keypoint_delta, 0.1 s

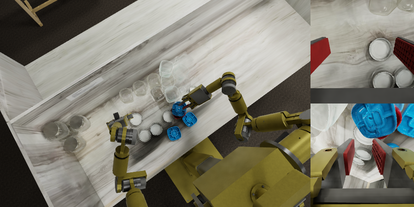R 172 1124 232, -56 79 -25, 72 31 -62, 27. L -208 1076 147, -10 94 32, 92 -3 38, 83. Camera 1257, 0 98 22, 100 0 0

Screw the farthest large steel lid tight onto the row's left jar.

R453519486488487513469482505 L503502531501495510497495518
